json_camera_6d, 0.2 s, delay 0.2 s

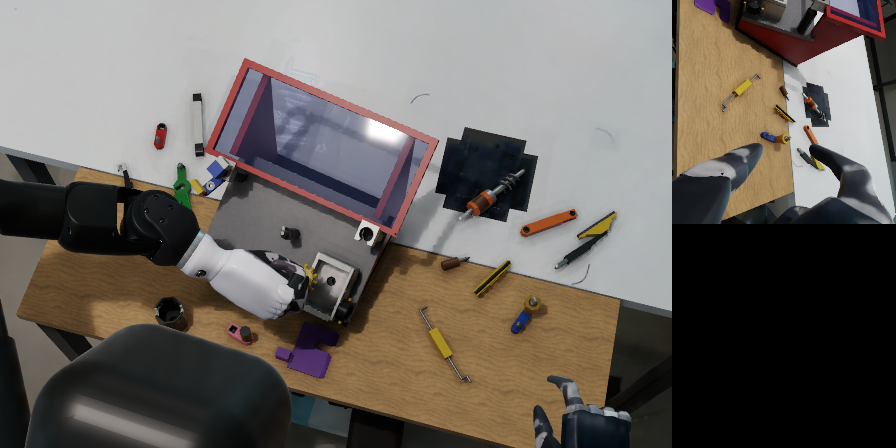R 247 204 1111, -28 -44 86, 27 -89 -37, 35, tips 2 87 169, 1 142 182, -12 97 120, -32 101 120, -51 103 119. L -41 68 1234, 69 -29 67, 52 84 -17, 6, tips -13 114 154, -13 150 159, 5 116 106, 20 117 104, 41 119 105. Camera 1315, 0 -41 -91
{"right": {"position": [0.247, 0.204, 1.111], "rotation": [-0.923, -0.127, -0.363, 0.267, -0.891, -0.368], "gripper": 0.035, "thumb": [0.002, 0.087, 0.169], "index": [0.001, 0.142, 0.182], "middle": [-0.012, 0.097, 0.120], "ring": [-0.032, 0.101, 0.120], "little": [-0.051, 0.103, 0.119]}, "left": {"position": [-0.041, 0.068, 1.234], "rotation": [0.506, -0.465, -0.726, 0.520, 0.837, -0.174], "gripper": 0.006, "thumb": [-0.013, 0.114, 0.154], "index": [-0.013, 0.150, 0.159], "middle": [0.005, 0.116, 0.106], "ring": [0.020, 0.117, 0.104], "little": [0.041, 0.119, 0.105]}}

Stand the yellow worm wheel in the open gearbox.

{"right": {"position": [0.247, 0.205, 1.112], "rotation": [-0.923, -0.128, -0.363, 0.268, -0.891, -0.367], "gripper": 0.040, "thumb": [0.002, 0.088, 0.169], "index": [0.001, 0.142, 0.182], "middle": [-0.012, 0.097, 0.120], "ring": [-0.032, 0.101, 0.120], "little": [-0.051, 0.103, 0.119]}, "left": {"position": [-0.022, 0.078, 1.239], "rotation": [0.512, -0.247, -0.822, 0.407, 0.913, -0.021], "gripper": 0.000, "thumb": [-0.013, 0.114, 0.154], "index": [-0.013, 0.150, 0.159], "middle": [0.005, 0.116, 0.106], "ring": [0.020, 0.117, 0.104], "little": [0.041, 0.119, 0.105]}}
